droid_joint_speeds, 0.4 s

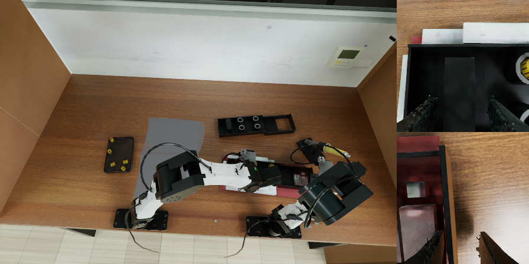R joints -56 87 36 -26 -14 -47, 183 -444 27, 33 -6 -94, -12 -99 2, 29. L joints -75 118 83 -43 -33 -67, 204 -132 71, 57 -1 -82, -6 -100 -3, 45. Camera -145 38 925, 52 1 -85, 5 -100 2

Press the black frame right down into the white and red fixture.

[-0.02, -0.01, 0.01, -0.02, 0.01, 0.00, 0.68, -0.01, 0.00, 0.02, -0.02, 0.00, -0.01, 0.53]
